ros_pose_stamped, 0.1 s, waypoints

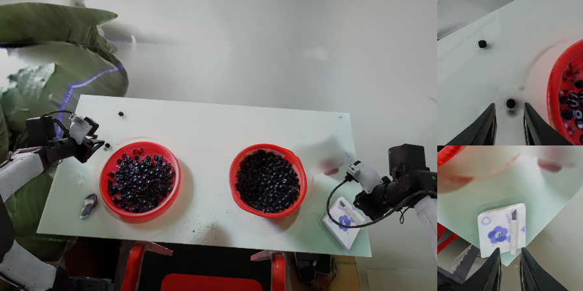R 276 -390 157, 13 10 -99, 63 -77 0, 22. L 447 405 74, 61 -38 -70, -56 -83 -4, 31. Camera 58 -12 909, 43 2 -90, 7 -100 1
right_pose: {position: {x: 0.2757, y: -0.3900, z: 0.1570}, orientation: {x: -0.939, y: -0.335, z: -0.077, w: 0.026}}
right_gripper: {position: 0.0219}
left_pose: {position: {x: 0.4466, y: 0.4050, z: 0.0742}, orientation: {x: 0.879, y: -0.278, z: 0.376, w: 0.096}}
left_gripper: {position: 0.0307}

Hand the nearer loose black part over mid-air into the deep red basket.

right_pose: {position: {x: 0.2758, y: -0.3894, z: 0.1567}, orientation: {x: -0.939, y: -0.337, z: -0.070, w: 0.028}}
right_gripper: {position: 0.0216}
left_pose: {position: {x: 0.4390, y: 0.4051, z: 0.0478}, orientation: {x: 0.886, y: -0.275, z: 0.355, w: 0.116}}
left_gripper: {position: 0.0308}
